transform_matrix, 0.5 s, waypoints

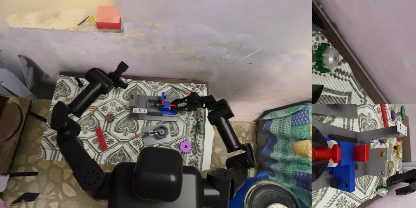R 449 -82 85, -2 86 -50, 100 2 -1, 22. L 605 265 69, 45 -9 -89, -56 -80 -20, 85. Camera 68 15 1243, 32 1 -95, 6 -100 1
right matrix: -0.002 1.000 -0.018 0.449 0.505 0.016 0.863 -0.082 0.863 -0.007 -0.505 0.085; gripper: 0.022
left matrix: 0.697 -0.561 0.448 0.605 -0.591 -0.802 -0.086 0.265 0.407 -0.205 -0.890 0.069; gripper: 0.085

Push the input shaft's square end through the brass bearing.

right matrix: -0.002 1.000 -0.016 0.449 0.506 0.015 0.863 -0.082 0.863 -0.006 -0.506 0.085; gripper: 0.000
left matrix: 0.703 -0.557 0.441 0.622 -0.586 -0.806 -0.084 0.262 0.403 -0.200 -0.893 0.027
